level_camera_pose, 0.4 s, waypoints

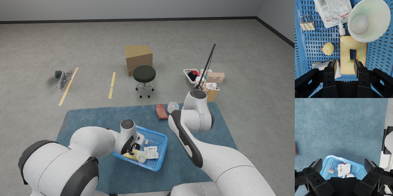R 213 776 391, -1 100 -3, 7 -3 -100, 85. L -107 996 378, 0 100 -1, -31 -1 -95, 36. Camera 1082, 0 77 64, 100 0 0
R553694348499600497507497400085 L473749344500600499469499405036

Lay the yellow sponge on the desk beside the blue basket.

L473763344500600500470500405036
